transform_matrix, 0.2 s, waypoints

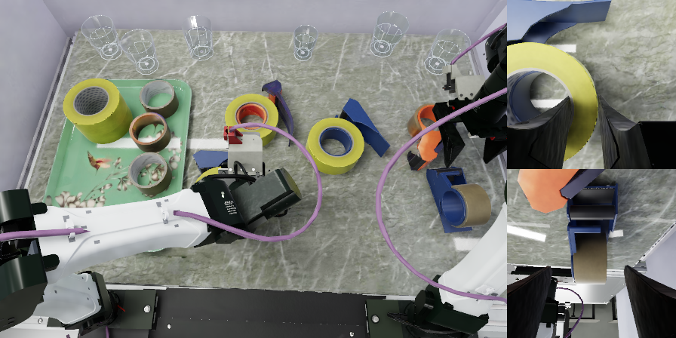R 304 -406 118, -17 -1 -99, 13 -99 -2, 77. L 232 36 75, 70 0 -72, 2 -100 2, 27. Camera -1 2 731, 40 3 -92, 3 -100 -2
right matrix: 0.977 0.131 -0.168 0.304 0.132 -0.991 -0.007 -0.406 -0.167 -0.015 -0.986 0.118; gripper: 0.077
left matrix: 0.717 0.018 0.697 0.232 0.027 -1.000 -0.001 0.036 0.697 0.020 -0.717 0.075; gripper: 0.027

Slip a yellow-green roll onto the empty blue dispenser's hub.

right matrix: 0.977 0.130 -0.168 0.305 0.131 -0.991 -0.007 -0.406 -0.167 -0.015 -0.986 0.118; gripper: 0.078
left matrix: 0.718 0.019 0.696 0.232 0.027 -1.000 0.000 0.037 0.696 0.018 -0.718 0.074; gripper: 0.014
